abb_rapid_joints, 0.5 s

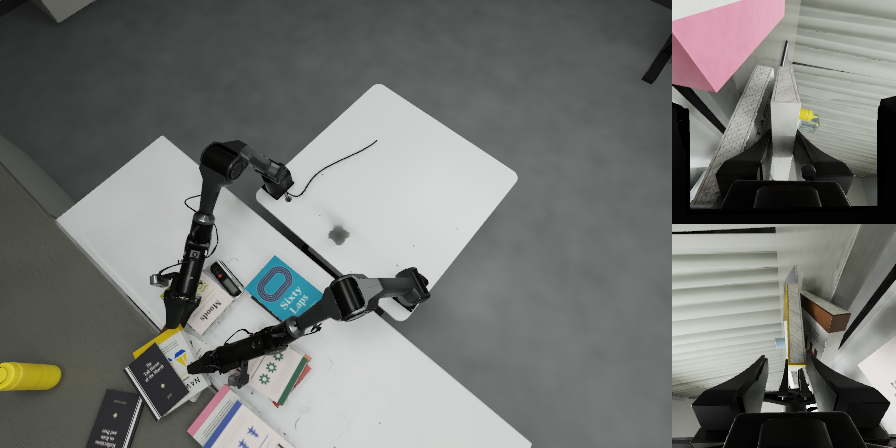R joints 11 113 -63 -31 -42 117, 517 -116 170, 84 52 -14, -17 1 -99, 47. L joints -28 128 -86 10 -31 -106, 559 -1 146, 85 -51 -15, 19 3 98, 22. Camera 338 294 1181, -29 -26 -92, -66 75 0
T_ROB_R: MoveAbsJ [10.8,112.6,-62.6,-31.4,-42.1,116.7], vmax, fine, tool0;
T_ROB_R: g_MoveTo 47.0;
T_ROB_L: MoveAbsJ [-28.3,127.7,-86.2,9.7,-30.5,-105.8], vmax, fine, tool0;
T_ROB_L: g_MoveTo 21.9;

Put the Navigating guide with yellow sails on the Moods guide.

T_ROB_R: MoveAbsJ [8.9,107.6,-55.3,-32.7,-42.2,115.7], vmax, fine, tool0;
T_ROB_R: g_MoveTo 48.2;
T_ROB_L: MoveAbsJ [-29.0,127.2,-86.9,11.1,-30.6,-107.0], vmax, fine, tool0;
T_ROB_L: g_MoveTo 0.0;
